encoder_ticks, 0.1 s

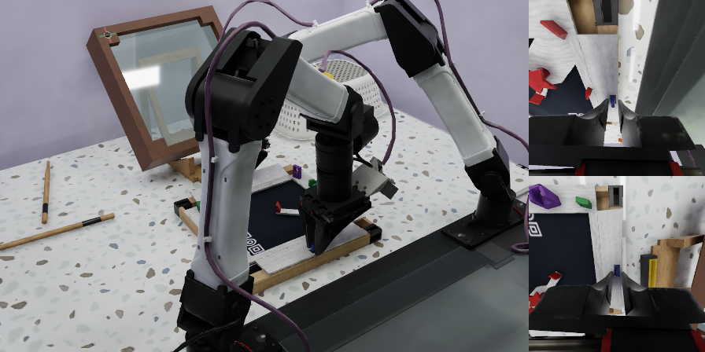R joints 37 126 102 -44 -23 -47, 367 20 51, 3 51 -86, 100 -4 1, 19. L joints -72 100 66 -51 1 21, 102 31 43, 0 -9 -100, -100 4 0, 20. Camera -515 570 654, 71 -49 -51, -57 -82 0
2474,3477,3204,1542,1786,1511,19,1229,3190,2799,1469,2060,2288,20

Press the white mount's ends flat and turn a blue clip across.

2474,3495,3201,1553,1789,1510,2,1233,3193,2780,1488,2061,2286,2
